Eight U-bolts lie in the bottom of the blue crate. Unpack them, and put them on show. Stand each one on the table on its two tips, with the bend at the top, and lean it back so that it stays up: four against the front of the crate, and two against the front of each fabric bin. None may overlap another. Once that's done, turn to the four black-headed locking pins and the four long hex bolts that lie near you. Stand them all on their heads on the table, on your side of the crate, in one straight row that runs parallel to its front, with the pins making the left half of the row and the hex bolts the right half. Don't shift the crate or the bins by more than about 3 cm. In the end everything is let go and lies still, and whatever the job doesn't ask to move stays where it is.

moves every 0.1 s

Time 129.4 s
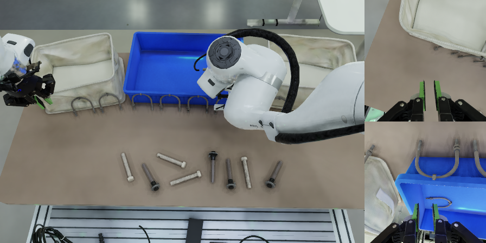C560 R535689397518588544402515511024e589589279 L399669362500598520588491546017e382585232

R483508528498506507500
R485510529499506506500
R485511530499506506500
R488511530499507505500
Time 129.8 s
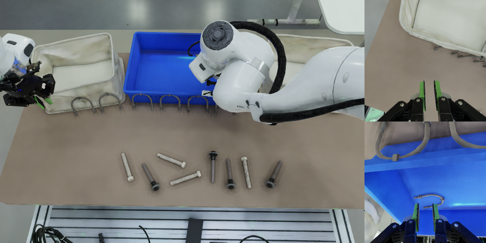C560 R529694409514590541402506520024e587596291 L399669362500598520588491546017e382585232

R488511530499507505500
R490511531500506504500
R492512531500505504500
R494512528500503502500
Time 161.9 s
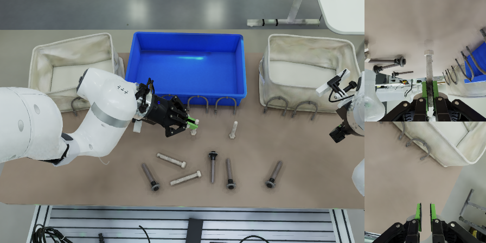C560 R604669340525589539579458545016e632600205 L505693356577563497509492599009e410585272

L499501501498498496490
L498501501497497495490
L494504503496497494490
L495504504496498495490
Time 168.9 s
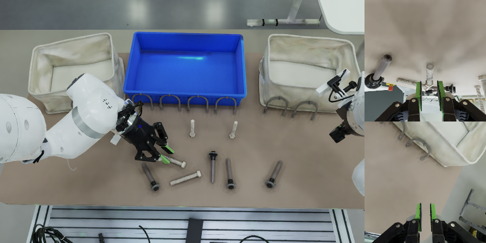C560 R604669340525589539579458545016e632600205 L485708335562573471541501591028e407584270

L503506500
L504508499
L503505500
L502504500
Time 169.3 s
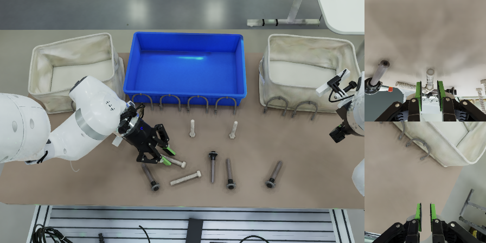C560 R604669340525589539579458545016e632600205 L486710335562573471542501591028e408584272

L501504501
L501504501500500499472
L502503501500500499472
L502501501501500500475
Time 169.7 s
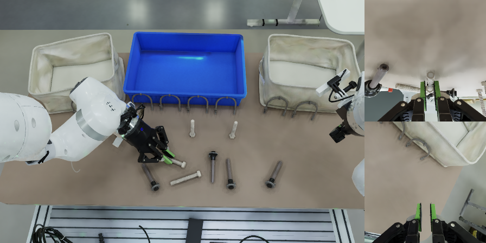C560 R604669340525589539579458545016e632600205 L486711335562573471541501591012e408584273

L501501501501500500485
L501501500500500500490
L500501500500500500490
L500501500500500500490
L500492500
L500483500
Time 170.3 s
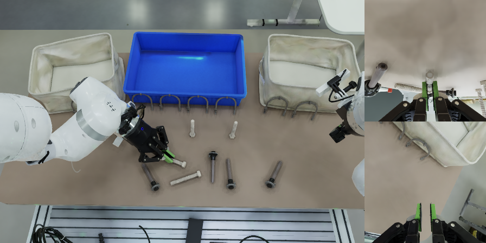C560 R604669340525589539579458545016e632600205 L486710335562573472541500591010e408584272

L504479501506503504490
L508482501511505509490
L512487500514506513490
L512488501513506512490
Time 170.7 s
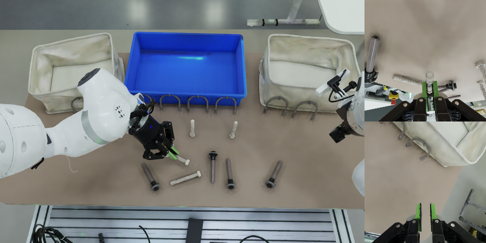C560 R604669340525589539579458545016e632600205 L490703335550584480549492587010e407582264

L509488504513506512490
L510488505513506512490
L512488505513506512490
L512489505513507512490
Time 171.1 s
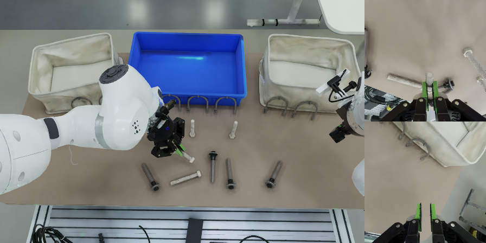C560 R604669340525589539579458545016e632600205 L494698337533594493560485579010e407582260

L511491507513507512490
L513491508513507512490
L514493509513507512490
L514493510513506512490
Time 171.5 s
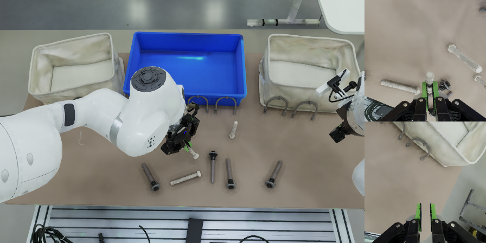C560 R604669340525589539579458545016e632600205 L499695339518598506570483569010e409582260

L514494511513507511490
L514494511514507511490
L515496512514507511490
L515497511514507511490
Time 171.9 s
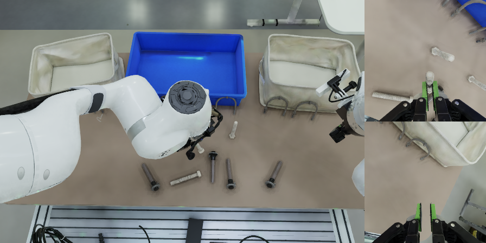C560 R604669340525589539579458545016e632600205 L505694344503597526581483555009e413584265

L515497512513507511490
L515497513514507511490
L516499513515506510490
L515500513515506510490
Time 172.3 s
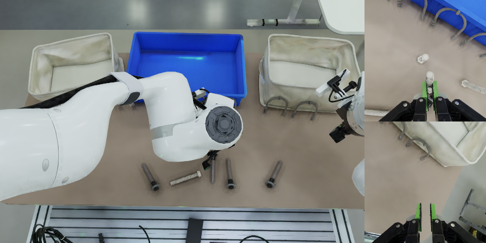C560 R604669340525589539579458545016e632600205 L511694348492589545589487543009e419586271

L514501513514507510490
L515501513514507510490
L509500508509503505490
L508501507508502505490
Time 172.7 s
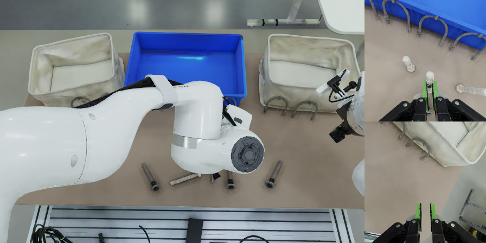C560 R604669340525589539579458545016e632600205 L516695352486580559594492533009e425590276

L506500510509504506490
L510503507510504506490
L507502504506502503490
L503498506505501503490
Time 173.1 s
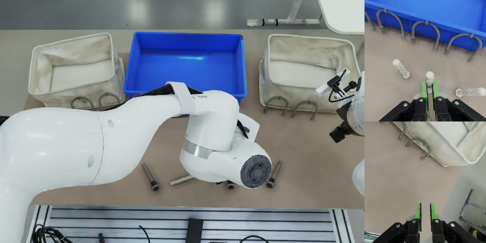C560 R604669340525589539579458545016e632600205 L518697354483572567596496528009e429592278

L503499506505502503490
L506503504506502504490
L506503505507502504490
L506501506507502504490
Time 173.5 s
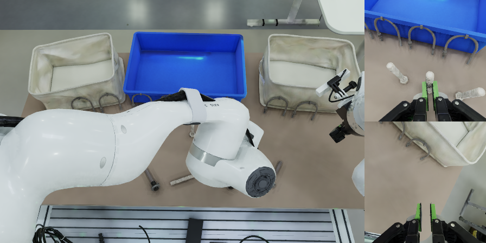C560 R604669340525589539579458545016e632600205 L520698355481566573597500524009e432594279

L504500503504501502490
L501498502
L500496503
L500497501
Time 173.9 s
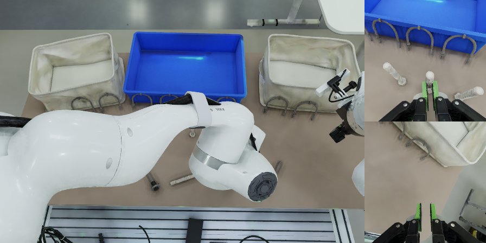C560 R604669340525589539579458545016e632600205 L520699356481564574597501524009e433595280

L500497501
L500497501
L500497501
hold
hold
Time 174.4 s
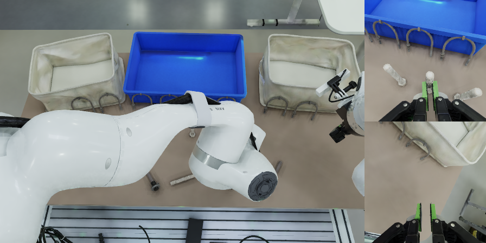C560 R604669340525589539579458545016e632600205 L520698356481564574597501524009e433595280

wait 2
L500503500500499499490
L500506500501499499490
L500508500501499499490
L501507500
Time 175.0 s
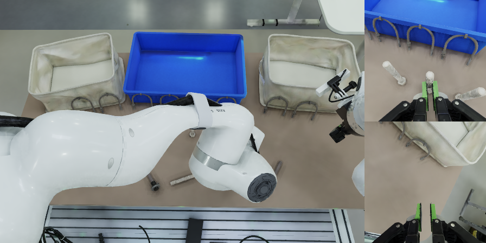C560 R604669340525589539579458545016e632600205 L520700356481564574597500525009e433595280

L501505501
L501504501
L501505500
L502505500
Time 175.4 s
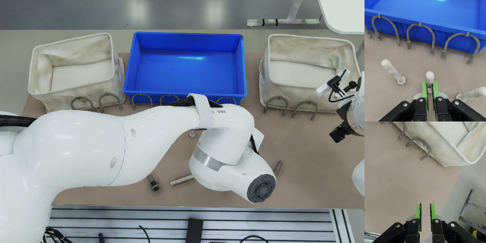C560 R604669340525589539579458545016e632600205 L520701356481564575597500525009e434596281

L500500500
hold
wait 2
L500501499500500500518
L500501500500500500518
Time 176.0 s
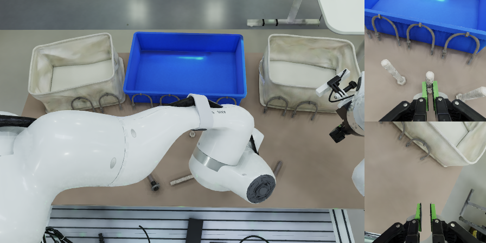C560 R604669340525589539579458545016e632600205 L520701356481564575597500525014e434596280

L500501500500500500518
L500501500500500500509
hold
hold
L501500488
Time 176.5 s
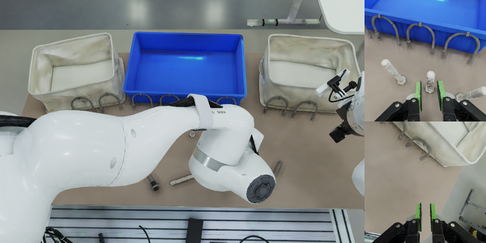C560 R604669340525589539579458545016e632600205 L520701355481564575597500525028e434595280

L501500476
L498499468499504500500
L496498471499508501500
L495500474498512501500
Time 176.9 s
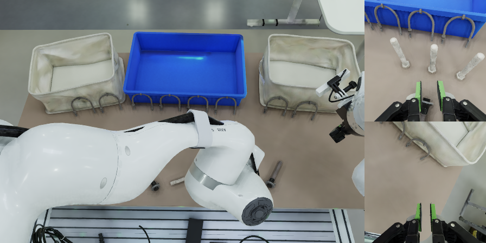C560 R604669340525589539579458545016e632600205 L520701345485564575598500520028e432593275

L497500473499514500500
L497500474500514500500
L496500479501512500500
L499502484500510500500
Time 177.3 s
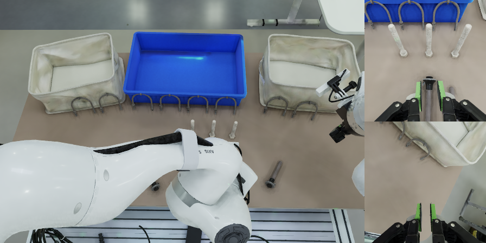C560 R604669340525589539579458545016e632600205 L520702333501565576600501498028e425588268

L500501492500505500500
L499500494
L500500493
L500501490501501500500
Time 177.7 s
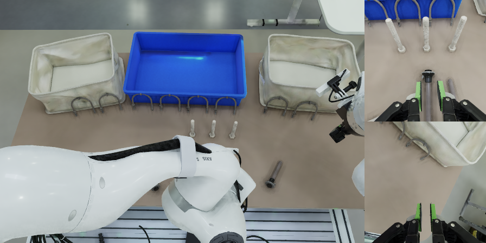C560 R604669340525589539579458545016e632600205 L520702330503565576600501495028e424587267

L499500492
L498500493
L499500494
L499501493
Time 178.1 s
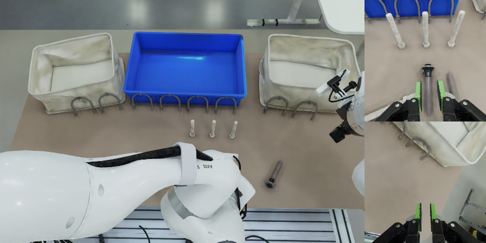C560 R604669340525589539579458545016e632600205 L519703327504564576600500494028e424587266

L499500495
L499499498
hold
hold
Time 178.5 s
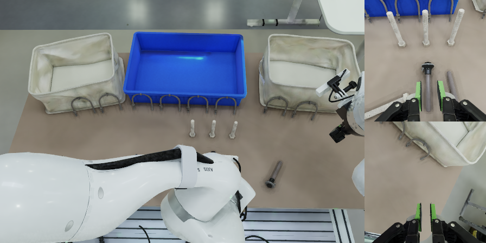C560 R604669340525589539579458545016e632600205 L519703326504564577600500495028e424587265

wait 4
L500506501500502500500
L499511502
L499514502499502500500
L501511503
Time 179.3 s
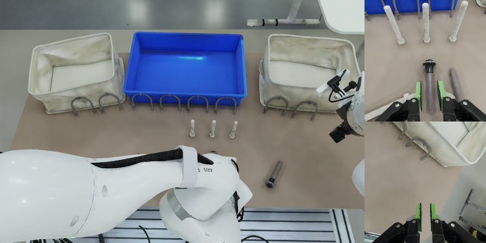C560 R604669340525589539579458545016e632600205 L519706327505565576600501493028e425587267

L502507503
L502507503
L502508503
L502506503
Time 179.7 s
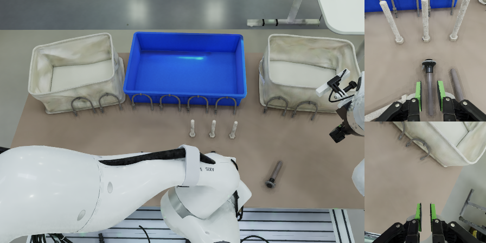C560 R604669340525589539579458545016e632600205 L519709328505565576600501492028e426588268

L501505502
L501505501
L501505500500501499472
L501503500500501499472
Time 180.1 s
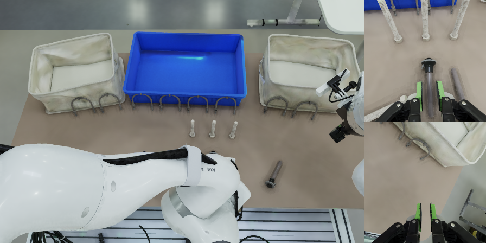C560 R604669340525589539579458545016e632600205 L519710328506565576600501492020e427589269

L501501500500500499475
L500501501500500500485
L500501501500500500492
L500501501500500500492
L501501500500500500492
hold
L501492500
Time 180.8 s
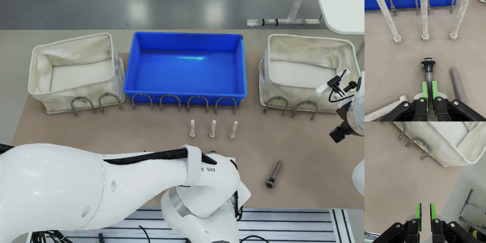C560 R604669340525589539579458545016e632600205 L519710328506565576600501492008e427589269

L500483500
L493476503495496495492
L486478505490492490492
L480483509487490489492
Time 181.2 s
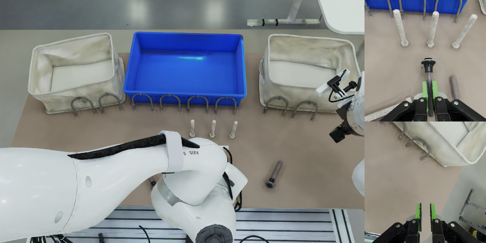C560 R604669340525589539579458545016e632600205 L516702330507571570600490501008e419585264

L480485507487490490492
L481486506487489490492
L479486507487489490492
L479488508487489491492
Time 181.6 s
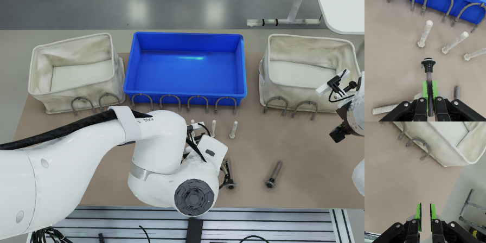C560 R604669340525589539579458545016e632600205 L508696333508581557595477521008e411582258

L480488508488489490492
L480488508488489490492
L479489509488489490492
L479490508488489490492
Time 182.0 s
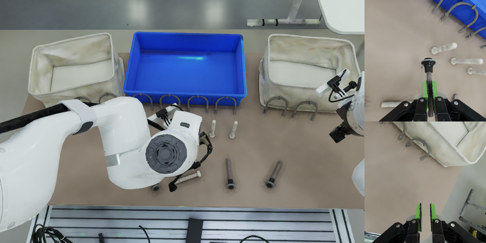C560 R604669340525589539579458545016e632600205 L500692338511589545585468542008e404581253

L481491507489490489492
L481491508488489489492
L480492509488489489492
L481492509489490489492
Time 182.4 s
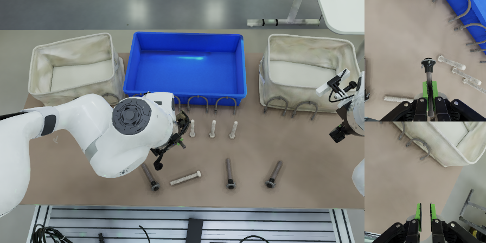C560 R604669340525589539579458545016e632600205 L491688342519593532570464561008e399581251

L481493508489490488492
L481494509489489488492
L482496510489490488492
L483497510489490488492
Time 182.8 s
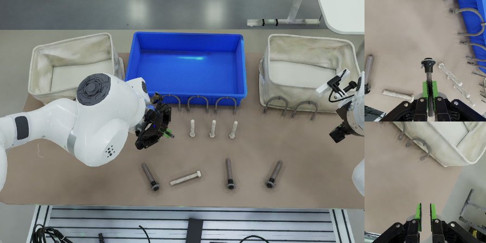C560 R604669340525589539579458545016e632600205 L484687346529593523554464576008e394581251

L482497510488490487492
L483499510488491487492
L484500511489491487492
L486503512489491487492
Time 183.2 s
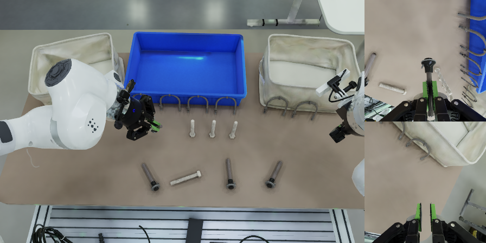C560 R604669340525589539579458545016e632600205 L476687351543589514535469589008e389581253

L488506512488491487492
L490510512488492487492
L492511513488492487492
L496513510489493488492
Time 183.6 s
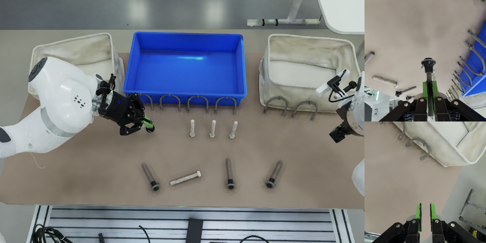C560 R604669340525589539579458545016e632600205 L471691356558582505517482597008e390581259

L499512509491494490492
L501510506492495492492
L501504503496498495492
L501503502497499496492
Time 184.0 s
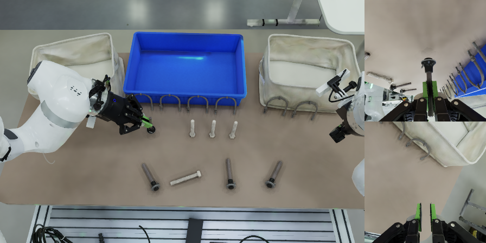C560 R604669340525589539579458545016e632600205 L470695358566575501508491599008e395582265

L502503502497498496492
L502507503496498496492
L502506503496498496492
L502505502496498495492
